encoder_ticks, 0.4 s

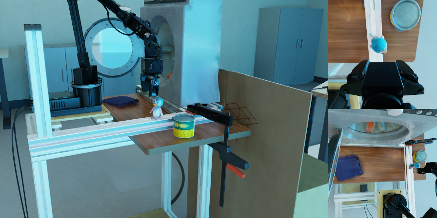R joints -43 -8 42 0 54 -44, 158 -151 138, 1 -1 -100, 1 -100 1, 50. Camera -184 -992 355, 40 87 -29, 91 -42 1
1559,1960,2531,2050,2668,1550,50

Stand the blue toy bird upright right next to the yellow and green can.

1585,1944,2556,2052,2660,1572,50
